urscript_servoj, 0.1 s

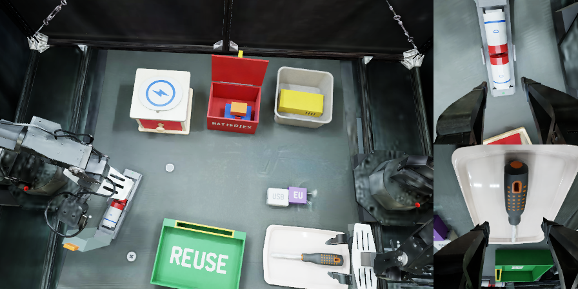R joints 60 -12 53 -27 42 -99, -190 -281 69, 1 34 -94, -100 3 1, 61. L joints -10 -22 48 -6 64 103, -51 265 111, -10 5 -99, 36 93 1, 40. Camera -182 12 923, 30 0 -95, 4 -100 1
servoj([1.0455, -0.2161, 0.9324, -0.4662, 0.7360, -1.7207]) # right
rq_move(41) # right
servoj([-0.1687, -0.3887, 0.8352, -0.1004, 1.1257, 1.7950]) # left
rq_move(115) # left

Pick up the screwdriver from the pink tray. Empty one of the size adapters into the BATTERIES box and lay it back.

rq_move(37) # right
servoj([-0.1080, -0.3547, 0.8565, -0.1313, 1.0797, 1.8530]) # left
rq_move(112) # left
